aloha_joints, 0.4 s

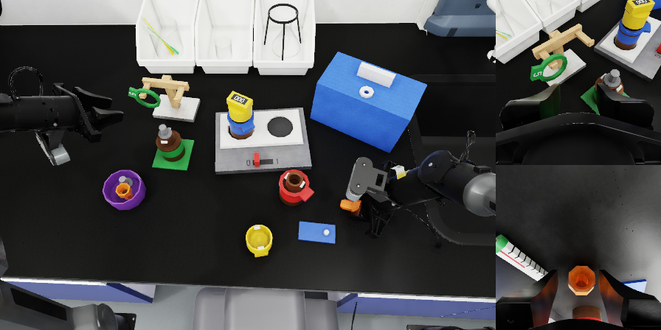R joints 6 94 -41 37 39 -93, 270 -192 21, 14 37 -92, -94 33 -1, 50. L joints 27 101 -73 -56 65 -81, 408 326 166, 54 -58 -61, -74 -68 0, 41. Camera -9 4 697, 48 6 -87, 4 -100 -4
[0.475, 1.760, -1.275, -0.978, 1.128, -1.412, 0.48, 0.100, 1.636, -0.718, 0.638, 0.674, -1.620, 0.58]

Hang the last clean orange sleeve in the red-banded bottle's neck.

[0.475, 1.760, -1.275, -0.978, 1.128, -1.412, 0.49, 0.100, 1.627, -0.720, 0.632, 0.681, -1.623, 0.00]
